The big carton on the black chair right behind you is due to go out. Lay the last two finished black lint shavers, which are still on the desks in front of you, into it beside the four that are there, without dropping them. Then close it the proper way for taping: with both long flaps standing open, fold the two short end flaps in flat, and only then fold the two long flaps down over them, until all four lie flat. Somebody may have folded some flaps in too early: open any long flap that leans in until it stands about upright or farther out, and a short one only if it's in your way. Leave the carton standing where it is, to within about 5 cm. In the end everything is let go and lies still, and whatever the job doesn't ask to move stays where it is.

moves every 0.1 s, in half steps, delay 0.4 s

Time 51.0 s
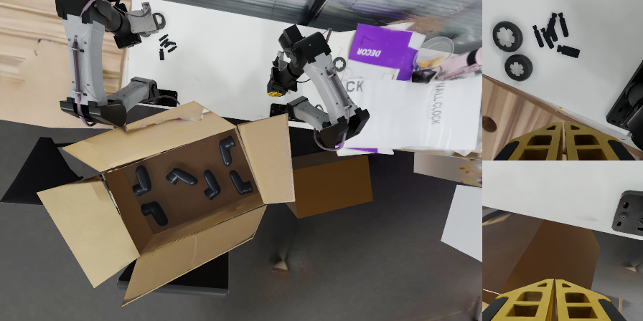C599 R533696282460582460591534477000 L418682325502599513532512406000

R484494451473506511500 L444530482485488508500
R488494465479504508500 L466528488486494504500
R490492467481502506500 L472526487486496504500
R492492467481502506500 L472524487488494503500
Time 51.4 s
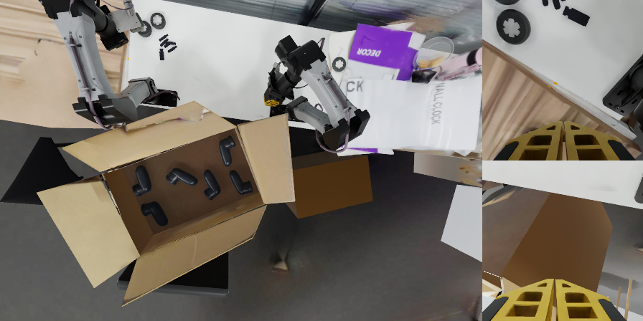C599 R530696273454573450589536471000 L405685324496600508546509412000

R494494464481502508500 L472524487488494503500
R494494468481502506500 L474524487488494501500
R495494470483502506500 L479524488488496501500
R495494470483502506500 L481524488488496501500
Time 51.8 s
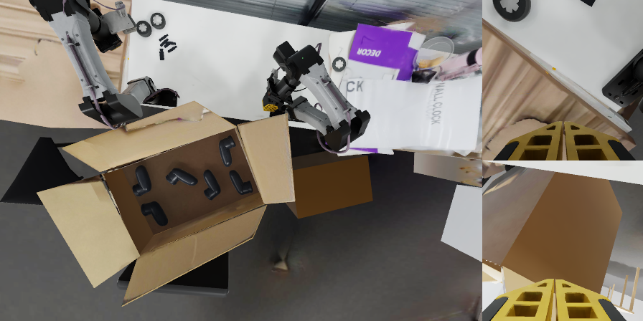C599 R529696269451567444587537468000 L399686322493600505552508415000

R495494470483502506500 L481524488488496501500
R495494472483502506500 L481524488488496501500
R496494478486502504500 L485524492490498499500
R498496484488502501500 L491522493490500499500
